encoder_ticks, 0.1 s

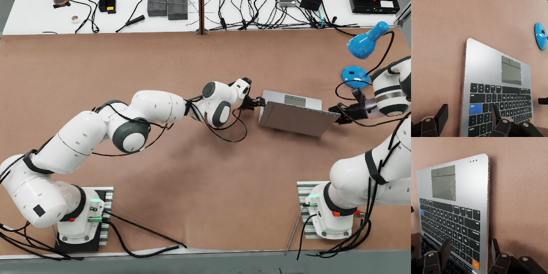R joints -13 17 -17 -144 59 122 -68, 377 -591 50, 14 67 -73, -17 -71 -69, 59. L joints -46 72 -23 -63 -16 175 -26, 451 -275 48, 18 -72 -68, -15 -70 70, 64. Camera -157 -4 1112, 39 -1 -92, -2 -100 0
1900,2245,1853,412,2725,3442,1278,59,1522,2865,1789,1332,1861,4039,1751,64

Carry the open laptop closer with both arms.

1894,2255,1857,419,2742,3430,1263,60,1509,2886,1798,1369,1864,4038,1745,64
